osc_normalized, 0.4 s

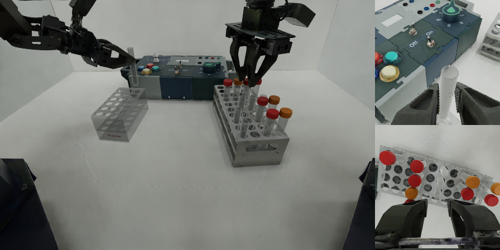R 269 -111 147, -1 0 -100, -94 -34 1, 29. L 365 162 162, 54 -72 -43, -80 -60 -1, 14. Camera -117 8 313, 80 2 -60, 1 -100 -2

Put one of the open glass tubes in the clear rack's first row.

[-0.007, -0.004, -0.119, 0.000, 0.000, 0.000, 0.12, 0.005, 0.006, -0.193, -0.029, -0.015, -0.010, 1.00]
